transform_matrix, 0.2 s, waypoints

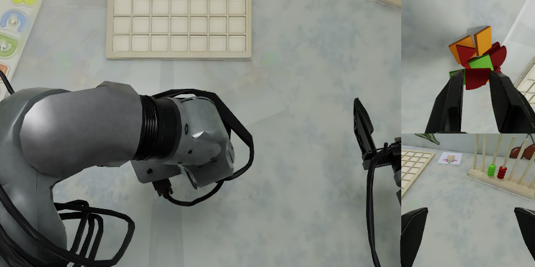R 275 -232 110, 93 19 -32, 20 -98 -1, 82. L 242 14 45, 31 7 -95, 87 37 31, 23. Camera 151 5 686, 13 1 -99, 3 -100 0
right matrix: 0.311 0.195 0.930 0.275 0.053 -0.981 0.188 -0.232 0.949 -0.009 -0.315 0.110; gripper: 0.082
left matrix: -0.376 0.873 0.312 0.242 0.925 0.374 0.069 0.014 -0.056 0.314 -0.948 0.045; gripper: 0.023

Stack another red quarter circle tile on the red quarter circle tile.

right matrix: 0.311 0.194 0.930 0.275 0.053 -0.981 0.187 -0.232 0.949 -0.009 -0.316 0.110
left matrix: -0.534 0.809 0.245 0.233 0.840 0.540 0.048 0.038 -0.094 0.231 -0.968 0.052; gripper: 0.012
